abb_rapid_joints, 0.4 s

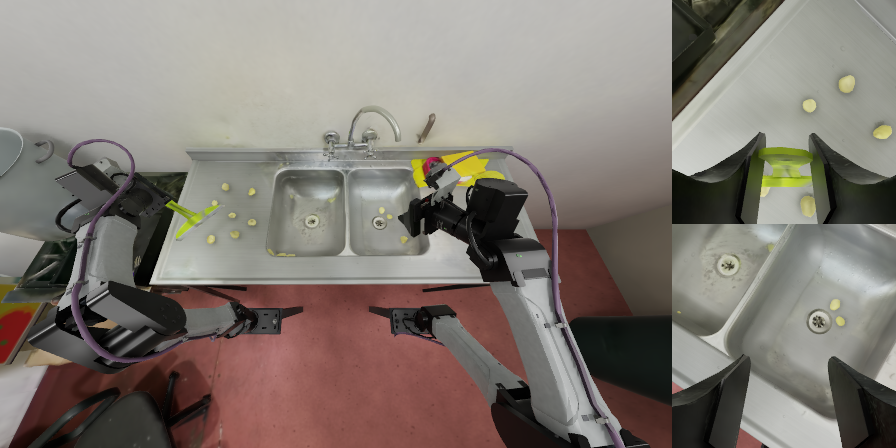R joints 5 60 63 -40 -22 -13, 289 -208 411, 71 44 -55, 51 -86 -4, 63. L joints 38 90 74 -20 4 -9, 365 549 356, 68 43 -60, 63 -76 17, 35. Camera 62 -2 883, 38 0 -93, 0 -100 0
T_ROB_R: MoveAbsJ [5.4,59.6,62.6,-39.7,-22.0,-13.1], vmax, fine, tool0;
T_ROB_R: g_MoveTo 62.6;
T_ROB_L: MoveAbsJ [37.8,90.2,73.6,-20.3,4.5,-9.2], vmax, fine, tool0;
T_ROB_L: g_MoveTo 34.8;

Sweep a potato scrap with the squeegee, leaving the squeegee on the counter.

T_ROB_R: MoveAbsJ [5.3,57.8,63.0,-38.6,-21.4,-13.0], vmax, fine, tool0;
T_ROB_R: g_MoveTo 62.4;
T_ROB_L: MoveAbsJ [40.6,111.1,98.3,-40.8,-18.0,-28.5], vmax, fine, tool0;
T_ROB_L: g_MoveTo 0.0;
